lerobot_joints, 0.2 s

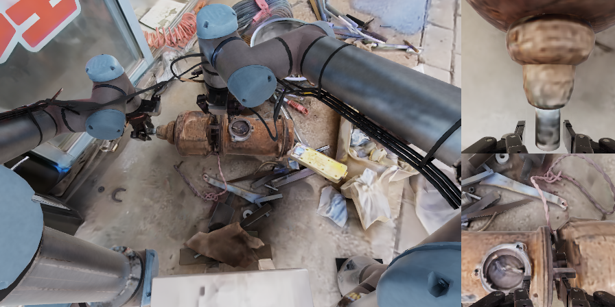R joints 120 -71 89 -107 -89 34, 458 39 186, -1 0 -100, 6 100 0, 36. L joints -82 -99 -123 -48 90 -78, 473 315 64, 1 1 -100, -100 6 -1, 46. Camera 79 4 754, 41 1 -91, 2 -100 -1
{"right_j1.pos": 120.3, "right_j2.pos": -71.4, "right_j3.pos": 88.6, "right_j4.pos": -106.9, "right_j5.pos": -89.3, "right_j6.pos": 34.1, "right_grip.pos": 42, "left_j1.pos": -82.4, "left_j2.pos": -98.6, "left_j3.pos": -123.0, "left_j4.pos": -47.8, "left_j5.pos": 90.0, "left_j6.pos": -78.5, "left_grip.pos": 53}

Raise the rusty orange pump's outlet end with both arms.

{"right_j1.pos": 120.6, "right_j2.pos": -70.9, "right_j3.pos": 88.1, "right_j4.pos": -106.6, "right_j5.pos": -89.7, "right_j6.pos": 34.5, "right_grip.pos": 41, "left_j1.pos": -82.4, "left_j2.pos": -98.6, "left_j3.pos": -123.0, "left_j4.pos": -47.8, "left_j5.pos": 90.0, "left_j6.pos": -78.4, "left_grip.pos": 52}
